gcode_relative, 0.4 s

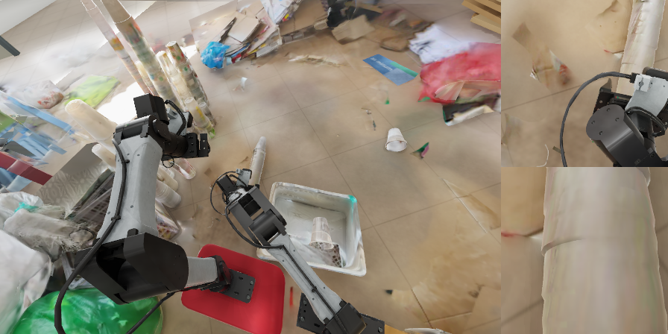R 393 249 79, 66 7 -75, 8 -100 -3, 96. L 321 335 465, 44 13 -89, 29 -96 1, 98. Camera 57 -28 948, 43 29 -86, 29 -94 -17

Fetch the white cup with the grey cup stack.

T1 G91 G1 X3.7 Y0.0 Z-35.4 A0.0 B-1.5 C-0.2 S96.1
T2 G91 G1 X0.0 Y0.0 Z0.0 A0.0 B0.0 C0.0 S98.2
